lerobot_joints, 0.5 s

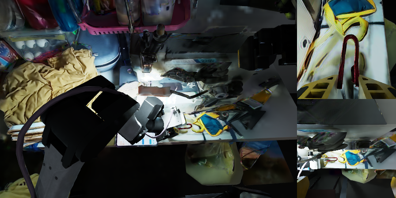R joints -12 77 98 -83 -6 -11, 277 -271 396, 48 0 -88, 1 -100 0, 94. L joints -43 133 52 38 32 27, 275 -139 17, 10 -81 -58, -99 -12 -1, 20. Camera 49 -2 649, 49 -5 -87, -6 -100 3
{"right_j1.pos": -12.3, "right_j2.pos": 77.0, "right_j3.pos": 97.8, "right_j4.pos": -83.1, "right_j5.pos": -5.8, "right_j6.pos": -10.9, "right_grip.pos": 100, "left_j1.pos": -42.7, "left_j2.pos": 133.0, "left_j3.pos": 51.5, "left_j4.pos": 38.0, "left_j5.pos": 32.2, "left_j6.pos": 26.7, "left_grip.pos": 22}

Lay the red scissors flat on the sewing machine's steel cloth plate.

{"right_j1.pos": -12.3, "right_j2.pos": 77.0, "right_j3.pos": 97.8, "right_j4.pos": -83.1, "right_j5.pos": -5.8, "right_j6.pos": -10.9, "right_grip.pos": 100, "left_j1.pos": -42.4, "left_j2.pos": 125.9, "left_j3.pos": 49.8, "left_j4.pos": 34.3, "left_j5.pos": 32.3, "left_j6.pos": 27.1, "left_grip.pos": 16}
